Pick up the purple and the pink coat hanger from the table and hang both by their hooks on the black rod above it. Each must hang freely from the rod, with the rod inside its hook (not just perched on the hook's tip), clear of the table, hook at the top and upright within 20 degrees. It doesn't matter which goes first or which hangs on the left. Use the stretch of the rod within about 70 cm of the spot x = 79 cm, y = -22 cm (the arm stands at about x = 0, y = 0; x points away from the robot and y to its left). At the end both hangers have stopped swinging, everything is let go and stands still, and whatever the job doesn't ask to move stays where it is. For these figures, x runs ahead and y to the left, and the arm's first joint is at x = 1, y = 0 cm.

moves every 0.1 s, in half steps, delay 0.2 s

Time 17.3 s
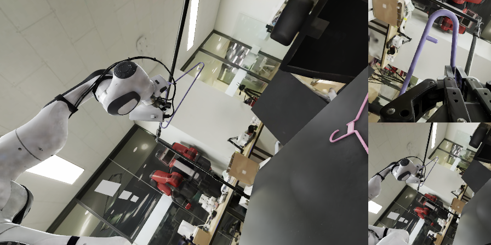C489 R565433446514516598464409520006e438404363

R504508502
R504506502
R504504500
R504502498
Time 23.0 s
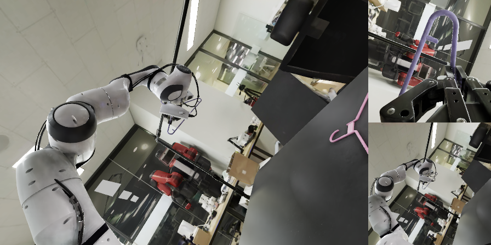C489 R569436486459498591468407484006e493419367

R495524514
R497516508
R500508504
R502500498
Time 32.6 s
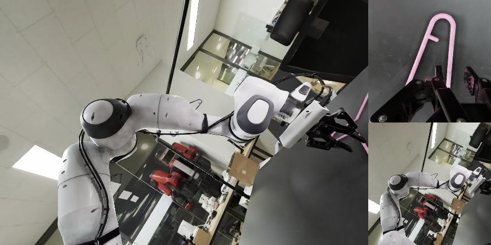C489 R590586371499600501445499583031e510437371

R498508504
R496506504
R496504502
hold
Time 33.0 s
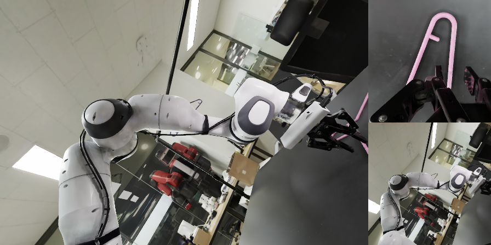C489 R590587371500600500445500583031e510438371

hold
hold
hold
hold
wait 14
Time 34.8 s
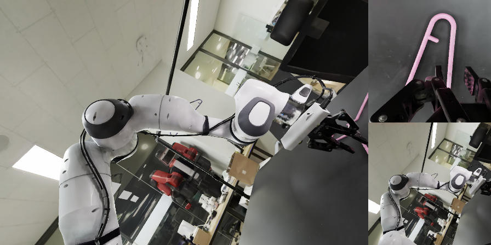C489 R590587371500600500445500583031e510438371

hold
R502506500
R502512500
R504514500
R504520500
R508526501
R508528501
R510530501
R514532501
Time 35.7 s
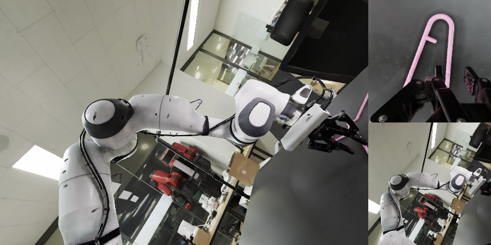C489 R589588371500600501445499584031e510438371

R516530499
R518530499
R518528499
R518526499
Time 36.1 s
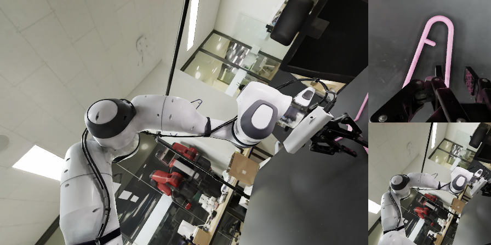C489 R589590371500600500445499583031e511439371

R518526501
R520526501
R520526501
R520526499
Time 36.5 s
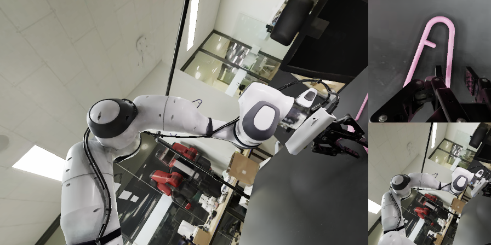C489 R589591371500600500445499583031e512440371

R518526499
R518526499
R518526501
R518526501
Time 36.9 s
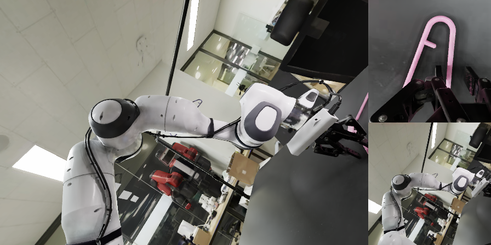C489 R589592371500600500445500583031e512441371

R518526501
R518526499
R518526499
R518528499
